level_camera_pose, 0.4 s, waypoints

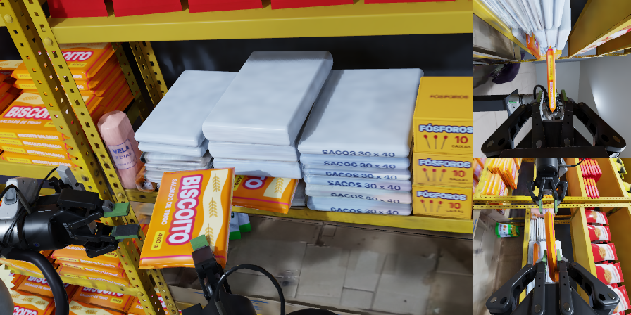R -188 633 586, -30 -4 95, -1 -100 -4, 23. L -317 637 678, 100 0 -9, 0 -100 0, 45. Camera 1056, -13 62 77, 98 21 0
R453658397470496595499400496023 L421659420600500491500400500045

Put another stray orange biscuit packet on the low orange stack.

R453658396470496595499400496000 L428659418599499489499400499045
